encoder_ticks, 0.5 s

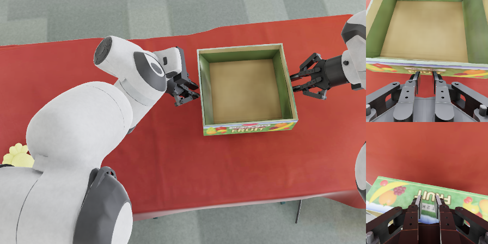R joints -13 25 -11 -114 55 120 -15, 585 -351 122, 20 62 -76, -97 6 -21, 21. L joints -11 31 -10 -108 -54 140 70, 606 -56 107, 2 -63 -77, -100 0 -3, 21. Camera 149 30 1001, 38 -5 -93, -13 -99 0
1900,2331,1925,750,2671,3409,1877,21,1926,2400,1940,821,1431,3637,2845,21

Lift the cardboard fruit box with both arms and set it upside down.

1905,2366,1939,836,2612,3198,2070,21,1999,2410,1946,875,1433,3373,2734,21
